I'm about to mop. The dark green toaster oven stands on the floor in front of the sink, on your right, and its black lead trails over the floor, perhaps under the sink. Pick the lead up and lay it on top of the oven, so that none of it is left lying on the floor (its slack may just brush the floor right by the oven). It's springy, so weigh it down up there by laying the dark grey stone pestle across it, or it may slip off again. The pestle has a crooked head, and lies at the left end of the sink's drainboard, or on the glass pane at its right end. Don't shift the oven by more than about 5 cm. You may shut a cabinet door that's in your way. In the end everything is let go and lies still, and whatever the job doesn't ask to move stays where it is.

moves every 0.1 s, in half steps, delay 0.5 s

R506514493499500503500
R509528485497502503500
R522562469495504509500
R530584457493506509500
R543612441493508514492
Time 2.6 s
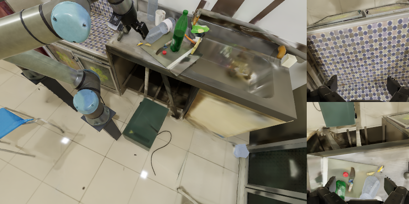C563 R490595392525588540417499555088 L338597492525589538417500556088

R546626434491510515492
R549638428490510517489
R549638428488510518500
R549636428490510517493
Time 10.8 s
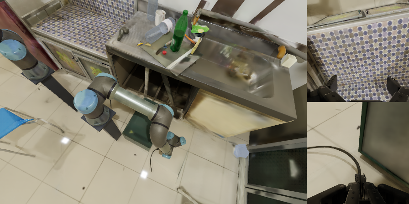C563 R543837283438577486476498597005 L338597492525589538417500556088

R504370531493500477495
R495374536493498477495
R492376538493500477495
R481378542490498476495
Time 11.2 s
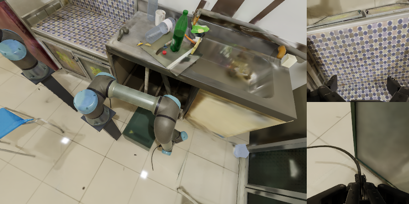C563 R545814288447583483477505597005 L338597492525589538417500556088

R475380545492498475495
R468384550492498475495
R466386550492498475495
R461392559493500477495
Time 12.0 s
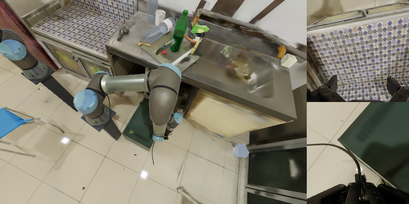C563 R540770302474593473479521595005 L338597492525589538417500556088

R467516583516518496495
R471550577519522499495
R469566573520522502495
R475580562520522502495
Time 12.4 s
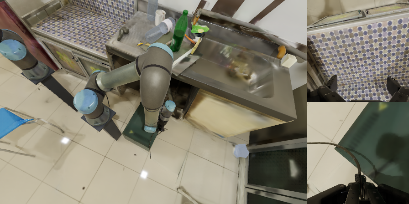C563 R532753314486595471484527595005 L338597492525589538417500556088

R481582555520520501495
R485580543518520501495
R486578534516518502495
R492566523513514501495
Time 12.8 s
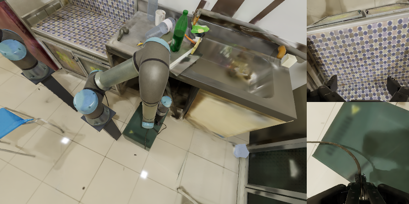C563 R527757329486597482496518598005 L338597492525589538417500556088

R493558516511510500495
R497544508506506500495
R497536503503506501495
R498522501
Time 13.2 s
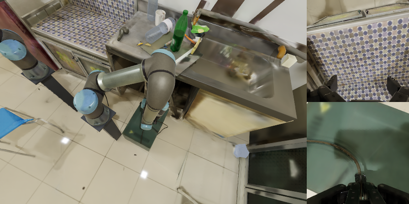C563 R523771338483599495508506599005 L338597492525589538417500556088

R498514501
R496506502501500502514
R496504502501500502511
R496502502501500502511
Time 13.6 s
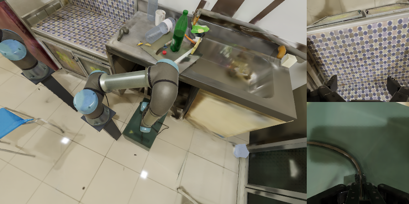C563 R522781341483599503514500599005 L338597492525589538417500556088

hold
hold
hold
hold
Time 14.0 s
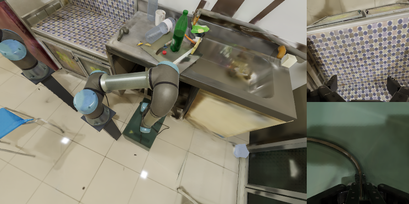C563 R522783341483598503516500599010 L338597492525589538417500556088

hold
hold
hold
hold
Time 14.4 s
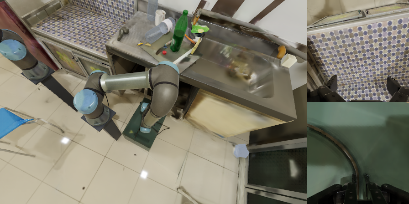C563 R522783341483598503516500599015 L338597492525589538417500556088

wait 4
R500498500
R500494500
R500476500500500500513
R502460499499500498513
R501430502501496497525
R498412505501494497513
R487384516502486499519
R479372524502480499508
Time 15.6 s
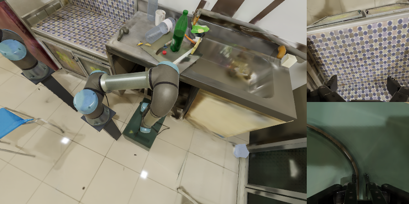C563 R522783341482598503516500599016 L338597492525589538417500556088

R468362537503472497510
R461360546505470496500
R450364557505468496506
R447366560505468496500
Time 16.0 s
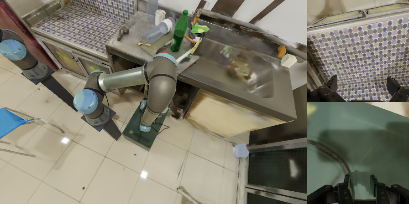C563 R521770342483598503513499599041 L338597492525589538417500556088

R442370565503468497507
R441368567503468497500
R439370568503468497507
R439370568505468496500
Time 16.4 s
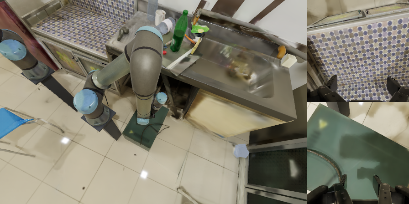C563 R515746349484599503496497600051 L338597492525589538417500556088

R439372568505468496506
R440372570505468496500
R440374570505468496506
R441372572505468496500
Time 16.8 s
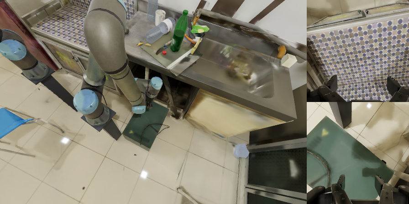C563 R505722360485599502476495597058 L338597492525589538417500556088

R441374572505468496507
R441372572505470496500
R441374572505470496507
R440374574503468497500
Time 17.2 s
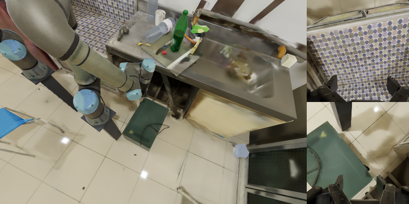C563 R493699373487599502457493590064 L338597492525589538417500556088

R440378581503468497506
R442382586503468497500
R446392595505470496505
R450400605505470496500
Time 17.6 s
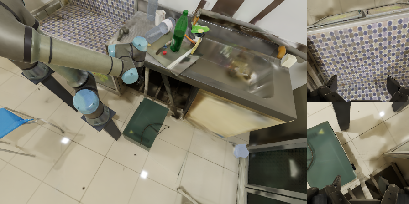C563 R482676386488599502440491579071 L338597492525589538417500556088

R453418618502472495500
R458430629500472496500
R464448640500472494500
R468458645500472494500
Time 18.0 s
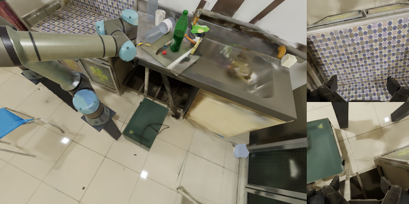C563 R472654400490599502425491565077 L338597492525589538417500556088

R471470648500474494500
R473476651500476494500
R475482651500476494500
R474482653500476494500
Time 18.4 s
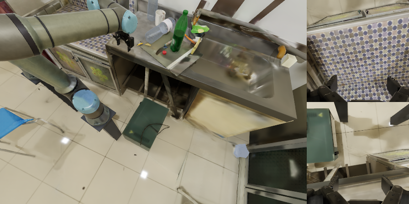C563 R463639422492600502414493550080 L338597492525589538417500556088

R478486636500478496500
R480488620500480496500
R486494583500486496500
R488494561501490497500
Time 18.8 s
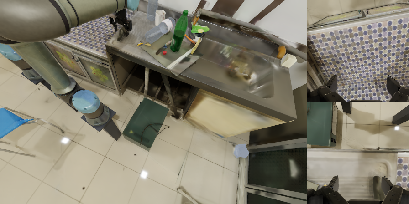C563 R458633450496600501407496536080 L338597492525589538417500556088

R495498526
R496498512
hold
hold
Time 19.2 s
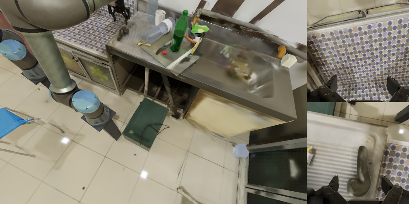C563 R454631474499600500403499523080 L338597492525589538417500556088

R499508498
R500516494
R500538485
R500548478
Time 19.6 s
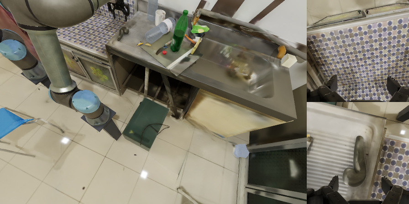C563 R454630479500600501402500520080 L338597492525589538417500556088

R501564476
R502568478
R502568484499500498495
R500562489499500498495
R500552496500500500495
R498548496
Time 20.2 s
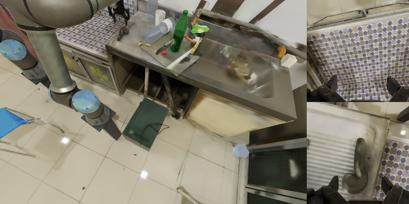C563 R453638477500600500402499520080 L338597492525589538417500556088

R499532498
R499524498
R500512500500500500460
R500506500500500500460
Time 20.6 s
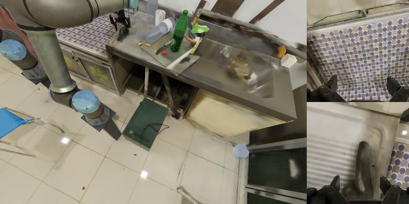C563 R454649474500600500402500520075 L338597492525589538417500556088

R500502500500500500460
R500500500500500500460
R500500500499500498460
R500500500499500498460
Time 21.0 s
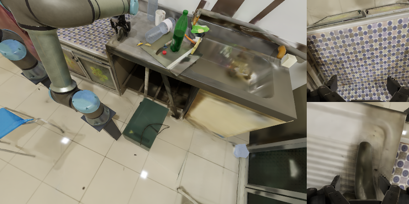C563 R454655474500600501402500520074 L338597492525589538417500556088

R500500500500500500460
hold
hold
hold
